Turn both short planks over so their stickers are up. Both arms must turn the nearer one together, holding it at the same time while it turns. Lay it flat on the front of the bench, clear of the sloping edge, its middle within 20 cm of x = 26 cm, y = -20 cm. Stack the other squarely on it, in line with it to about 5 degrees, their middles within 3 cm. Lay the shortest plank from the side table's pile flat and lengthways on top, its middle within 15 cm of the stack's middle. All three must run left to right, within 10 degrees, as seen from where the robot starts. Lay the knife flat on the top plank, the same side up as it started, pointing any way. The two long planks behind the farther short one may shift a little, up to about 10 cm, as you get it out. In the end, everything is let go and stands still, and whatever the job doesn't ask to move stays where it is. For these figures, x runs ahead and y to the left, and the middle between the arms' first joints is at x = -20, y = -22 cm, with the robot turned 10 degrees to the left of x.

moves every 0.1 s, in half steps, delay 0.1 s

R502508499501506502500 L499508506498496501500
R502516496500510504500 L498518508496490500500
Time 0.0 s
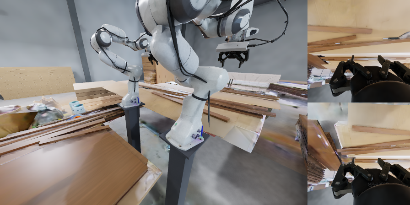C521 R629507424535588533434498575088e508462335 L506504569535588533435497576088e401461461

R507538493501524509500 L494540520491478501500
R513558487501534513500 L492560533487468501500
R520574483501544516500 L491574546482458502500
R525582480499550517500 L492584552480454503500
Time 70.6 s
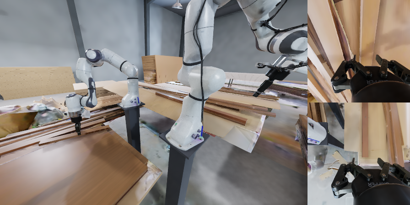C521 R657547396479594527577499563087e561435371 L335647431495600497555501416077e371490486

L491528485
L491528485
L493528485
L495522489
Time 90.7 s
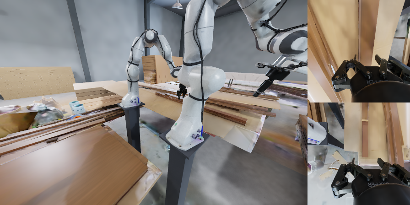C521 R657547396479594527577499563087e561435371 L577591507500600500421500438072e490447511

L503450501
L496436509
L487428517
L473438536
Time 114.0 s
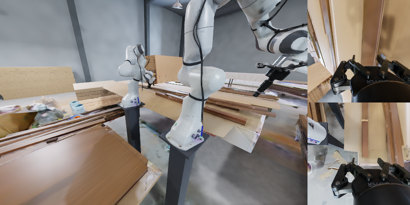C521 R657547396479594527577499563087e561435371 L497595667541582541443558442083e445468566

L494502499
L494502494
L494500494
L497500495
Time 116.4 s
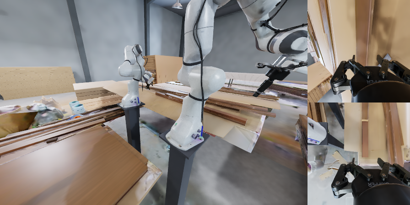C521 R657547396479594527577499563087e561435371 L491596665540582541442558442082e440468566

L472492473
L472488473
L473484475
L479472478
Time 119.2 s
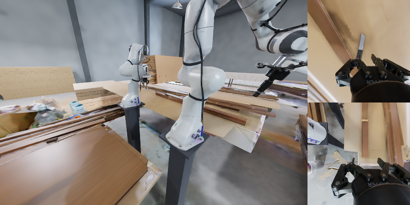C521 R657547396479594527577499563087e561435371 L464589665500600500406500465046e457463562

L508490516
L509490515
L509490515
L508492514
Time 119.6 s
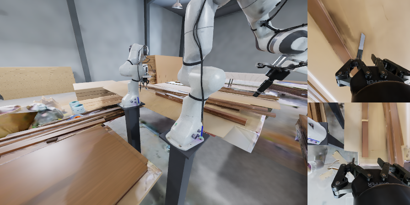C521 R657547396479594527577499563087e561435371 L465588665500600500406500465046e458464562

L506496510
L503500505
hold
hold
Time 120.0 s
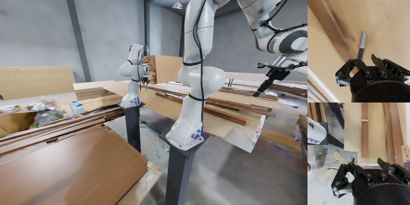C521 R657547396479594527577499563087e561435371 L466588667500600500406500465046e458465563

hold
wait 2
L502500496501506494500
L505502492504514491500
L508510490505522485500
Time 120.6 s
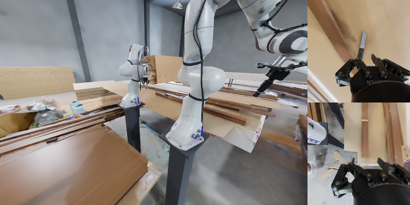C521 R657547396479594527577499563087e561435371 L465588667500600500406500466046e458465563

L512516488506528480500
L513526487505522481500
L513532487505514485500
L514536492504508488500
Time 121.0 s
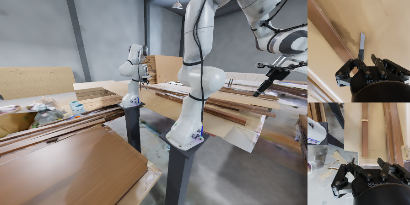C521 R657547396479594527577499563087e561435371 L465590666504600500403503476046e456465564

L517536494505504490500
L517528497505504490500
L515524498504502491500
L514522496504502491500
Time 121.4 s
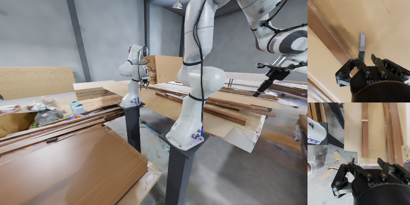C521 R657547396479594527577499563087e561435371 L466595666504600500403504478046e456467565

L513516499504502491500
L514518501505502490500
L514520501505502490500
L514516501504502491500
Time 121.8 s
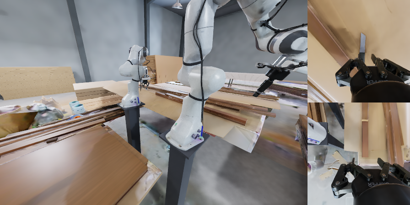C521 R657547396479594527577499563087e561435371 L466597665504600500403504478046e456468566

L513516499504502491500
L513512502504502491500
L513512502504502491500
L513512502504502491500
L513512502504502491500
L513512502504502491500
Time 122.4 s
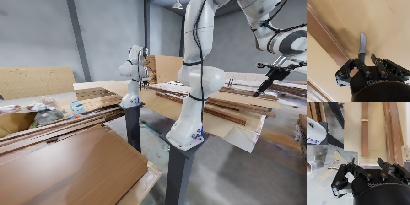C521 R657547396479594527577499563087e561435371 L467599665505600500403505478046e456469566

L509508499505502492500
L503502498
L500496496
L500500500500500500500
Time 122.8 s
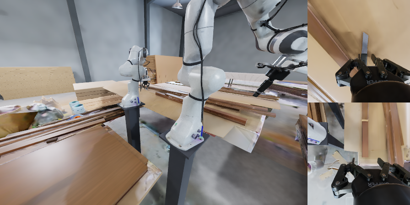C521 R657547396479594527577499563087e561435371 L468601666508600502403508478046e455470567

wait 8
L500496500
L500494500
L500494500500500500460
L500494500500500500460
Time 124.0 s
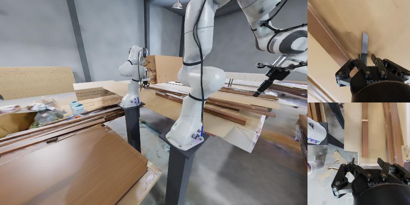C521 R657547396479594527577499563087e561435371 L468600666508600502403508478044e455470567

L502494499500500500460
L501496497498500501474
L498496497498500501475
L498496497498500501476
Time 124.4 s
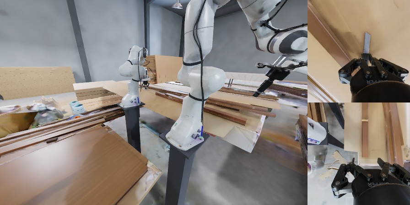C521 R657547396479594527577499563087e561435371 L468600666508600502403509478024e455469567

L498496497498500501476
L498496497
L498496497
L498496497
L498496497
L500496496
L498494497
L500490493
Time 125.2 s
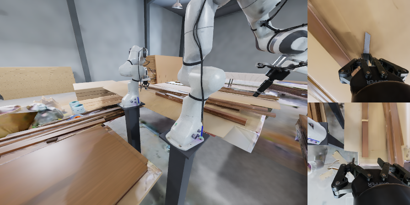C521 R657547396479594527577499563087e561435371 L468600666508600501403508478024e455469567

L501488490
L502486480
L504484472
L505484462
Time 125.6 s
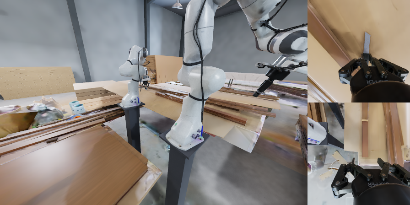C521 R657547396479594527577499563087e561435371 L468600665508600500403508479024e455469566

L505484455
L499484449
L494484448506498501490
L488484446507498500490
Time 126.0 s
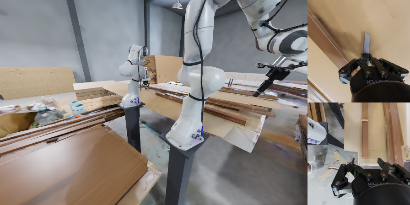C521 R657547396479594527577499563087e561435371 L469600659508600498402507479024e456466564

L484484447507498500490
L485480446507498500490
L486476447507498500490
L498462447508500498490
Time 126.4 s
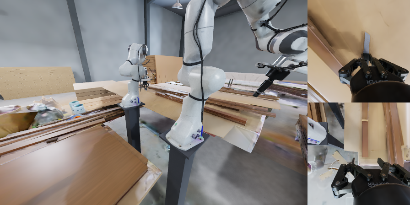C521 R657547396479594527577499563087e561435371 L467600652507600498403507478024e455462561

L508450448508500498490
L522436449508500498490
L534428449508500498490
L544424445508500498490
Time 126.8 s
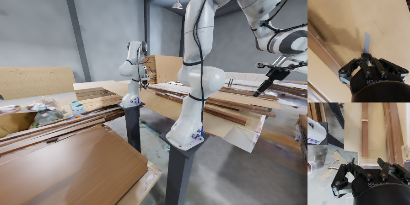C521 R657547396479594527577499563087e561435371 L468594645507600499402507479024e455455554

L547424443506498499490
L547428436506498499490
L549432430
L548436426
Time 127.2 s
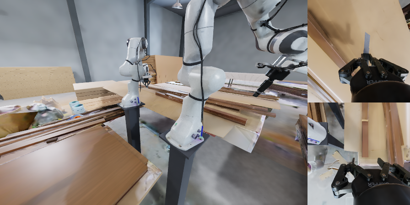C521 R657547396479594527577499563087e561435371 L475585638508600500402508479024e456448545

L552438424
L552442424
L552444424503496501490
L551454422504494502490
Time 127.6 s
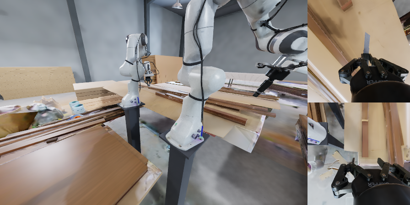C521 R657547396479594527577499563087e561435371 L483578628509600499403508478024e457443536

L550462420504494502490
L551472419505492504490
L550480420506492506490
L551484422506490506490
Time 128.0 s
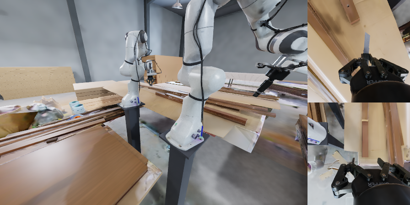C521 R657547396479594527577499563087e561435371 L492575616508600498404507474024e457440528

L550484425508490505490
L552484428509490504490
L551484431511490503490
L551484431511490503490
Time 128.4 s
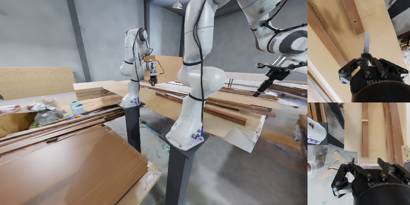C521 R657547396479594527577499563087e561435371 L501575604507600496405505469024e458438522

L551484431511492503490
L550484432511492503490
L551484434511490503490
L552484435511490503490
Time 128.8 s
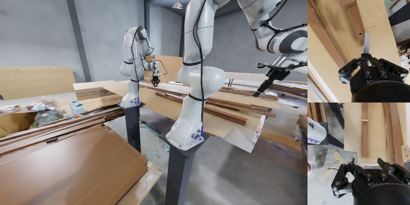C521 R657547396479594527577499563087e561435371 L510575592505600496407503464024e458437517

L552484435511490503490
L552484435513490502490
L552484435513492502490
L553484437512492500490
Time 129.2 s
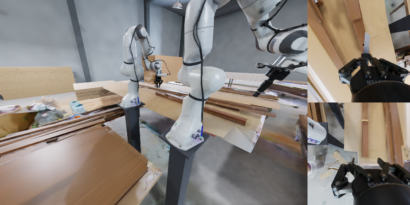C521 R657547396479594527577499563087e561435371 L519575580504600496409502459024e459436513

L553484437512492500490
L554484439512490500490
L556486438512490500490
L555486436512490500490
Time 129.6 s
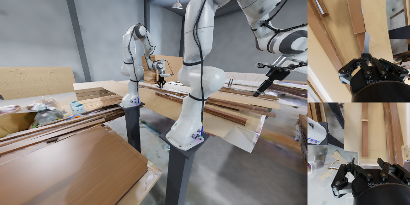C521 R657547396479594527577499563087e561435371 L528575569502600496411500454024e460436509

L555486436510490501490
L553486437510490501490
L554484439509490499490
L555484440509490499490
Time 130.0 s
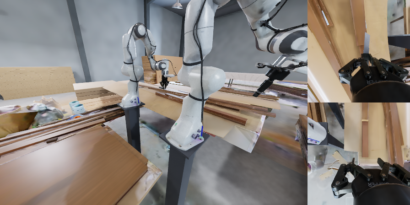C521 R657547396479594527577499563087e561435371 L536575559501600496414499450024e461436507

L558484441509490499490
L562484441509492499490
L567484440507492500490
L568486439507492500490
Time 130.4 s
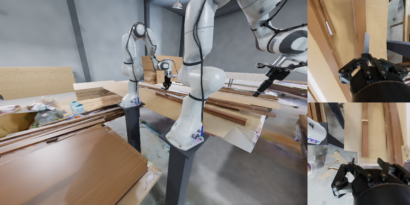C521 R657547396479594527577499563087e561435371 L543575548501600497417499445024e462436505

L571488440506490501490
L573494439504490500490
L576498440503490501490
L559502459
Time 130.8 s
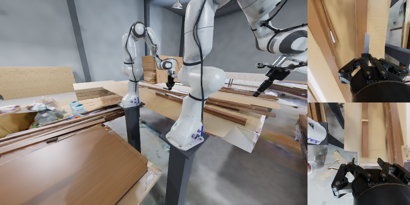C521 R657547396479594527577499563087e561435371 L552573536500600499420500440024e464436504

L558510464
L556514468500498500490
L548512475
L548516475
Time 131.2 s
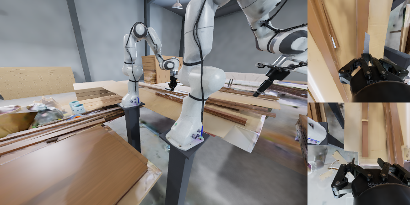C521 R657547396479594527577499563087e561435371 L556574530499600499421498438024e467437506

L545518477
L542518481
L541518482
L540516485
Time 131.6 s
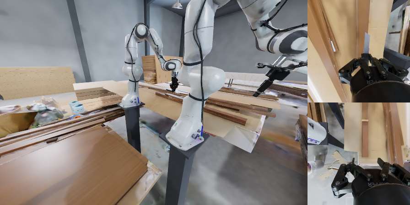C521 R657547396479594527577499563087e561435371 L559576527497600499422497438024e470438508

L541514487
L541514487503500493490
L539512490503500493490
L538512489503500493490
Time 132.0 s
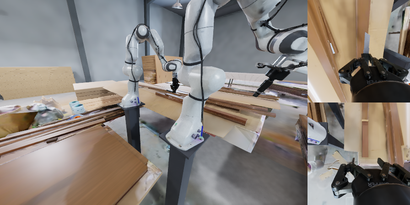C521 R657547396479594527577499563087e561435371 L560578525497600499422497438024e472439509

L538510489502500492490
L537508491502500492490
L536506494502500492490
L533504496503502493490
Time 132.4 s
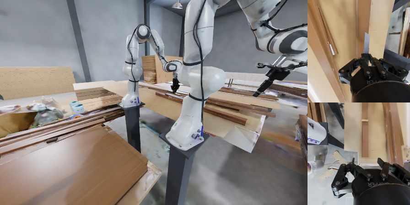C521 R657547396479594527577499563087e561435371 L561579524497600499422497437024e473439510

L532502499503502493490
L531502497501502494490
L531502497501500494490
L527504498
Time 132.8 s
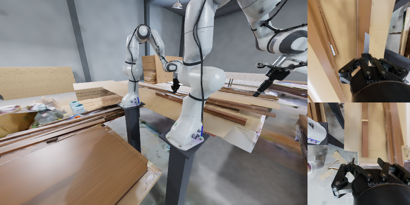C521 R657547396479594527577499563087e561435371 L563579524498600500422498438024e474439511

L518504498
L509504499
hold
hold
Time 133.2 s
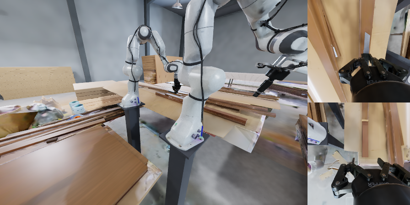C521 R657547396479594527577499563087e561435371 L565580523499600499422499438024e475440512

L497496502
L497496502
L497496502
L498496504
L497496502
L497496502
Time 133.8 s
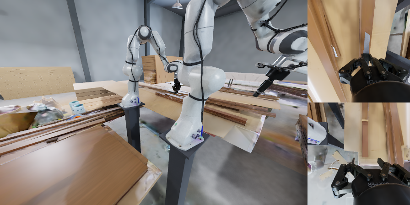C521 R657547396479594527577499563087e561435371 L565580523499600499422499438024e476440512

L497496502
L497496502
L497500502
L496504500
L496512500
L494518499
L494520499
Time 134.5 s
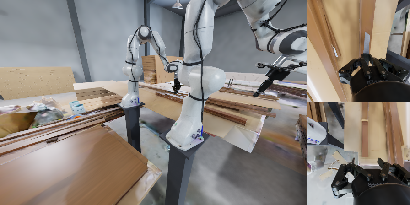C521 R657547396479594527577499563087e561435371 L565580524499600500422499438024e476440512

L495526496
L495530496
L497532495
L498532497
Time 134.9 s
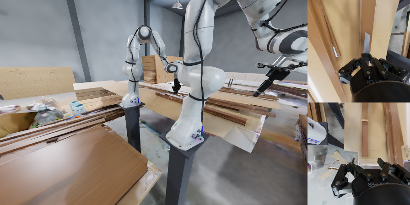C521 R657547396479594527577499563087e561435371 L565581524499600501422500438024e476440513

L496530498
L497526499
L497522499
L497520499
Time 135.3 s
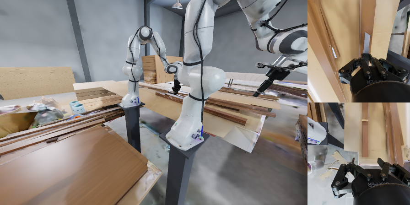C521 R657547396479594527577499563087e561435371 L565583523499600500422500438024e477441514

L497518499
L497516499
L497516499
L497516499
L498512497
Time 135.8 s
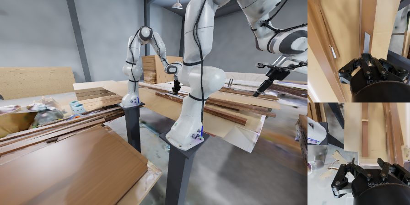C521 R657547396479594527577499563087e561435371 L565584524499600500422499437024e478442515

L500506496
hold
hold
L501494502
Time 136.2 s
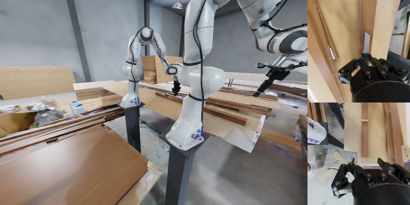C521 R657547396479594527577499563087e561435371 L565586523499600499422499438024e479442515

L499494503
L500496504
L499494503
L499494503
L501494502
L501494502
L501494502
L501496502502500499536
L498496501502500499536
L498496501502500499536
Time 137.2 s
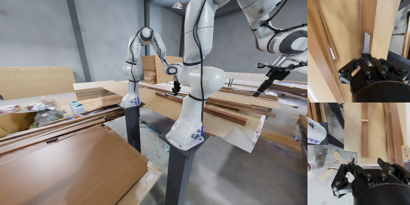C521 R657547396479594527577499563087e561435371 L565585523499600499422499438030e479442515

L498496501500500500525
L497498499500500500512
L496500500
L494502499
